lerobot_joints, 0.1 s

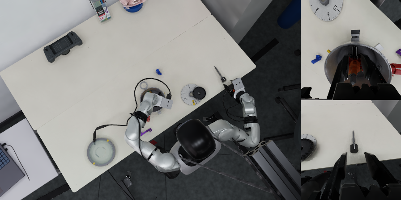R joints 36 -35 -43 -13 39 26 30, 155 -383 41, 81 -9 -58, -11 -99 0, 39. L joints -94 36 -86 9 -15 7 -66, 276 -10 74, -9 -25 -96, -64 76 -14, 25. Camera 76 163 1440, 17 -10 -98, -56 -83 -1
{"right_j1.pos": 36.2, "right_j2.pos": -35.5, "right_j3.pos": -42.6, "right_j4.pos": -12.9, "right_j5.pos": 39.0, "right_j6.pos": 26.4, "right_j7.pos": 29.7, "right_grip.pos": 48, "left_j1.pos": -93.9, "left_j2.pos": 36.2, "left_j3.pos": -85.6, "left_j4.pos": 8.6, "left_j5.pos": -14.8, "left_j6.pos": 6.8, "left_j7.pos": -65.6, "left_grip.pos": 30}

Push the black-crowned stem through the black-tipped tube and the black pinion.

{"right_j1.pos": 33.0, "right_j2.pos": -37.0, "right_j3.pos": -39.9, "right_j4.pos": -10.6, "right_j5.pos": 37.9, "right_j6.pos": 27.3, "right_j7.pos": 28.4, "right_grip.pos": 49, "left_j1.pos": -93.9, "left_j2.pos": 36.2, "left_j3.pos": -85.6, "left_j4.pos": 8.6, "left_j5.pos": -14.8, "left_j6.pos": 6.8, "left_j7.pos": -65.6, "left_grip.pos": 17}
